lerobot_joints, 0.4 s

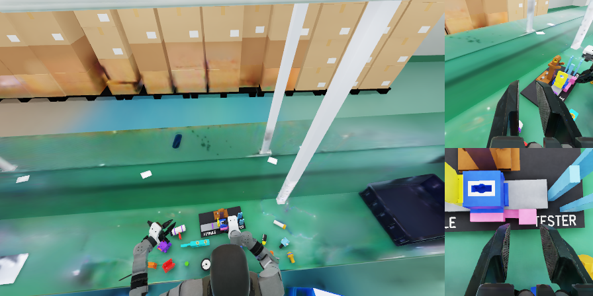R joints -34 -17 32 -9 87 50 -77, 288 -41 49, 55 4 -84, 8 -100 0, 30. L joints 16 73 27 -2 -64 9 -52, 283 254 234, 74 -63 -23, -65 -76 0, 17. Camera -47 25 1129, 66 -4 -75, -7 -100 -1
{"right_j1.pos": -34.2, "right_j2.pos": -16.9, "right_j3.pos": 31.7, "right_j4.pos": -9.2, "right_j5.pos": 87.3, "right_j6.pos": 50.3, "right_j7.pos": -77.2, "right_grip.pos": 36, "left_j1.pos": 15.6, "left_j2.pos": 73.0, "left_j3.pos": 27.0, "left_j4.pos": -2.2, "left_j5.pos": -63.9, "left_j6.pos": 9.5, "left_j7.pos": -51.8, "left_grip.pos": 20}

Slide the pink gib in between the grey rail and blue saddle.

{"right_j1.pos": -31.3, "right_j2.pos": -27.3, "right_j3.pos": 25.3, "right_j4.pos": -18.2, "right_j5.pos": 100.6, "right_j6.pos": 58.5, "right_j7.pos": -72.4, "right_grip.pos": 0, "left_j1.pos": 15.6, "left_j2.pos": 73.0, "left_j3.pos": 27.0, "left_j4.pos": -2.2, "left_j5.pos": -63.9, "left_j6.pos": 9.5, "left_j7.pos": -51.8, "left_grip.pos": 20}
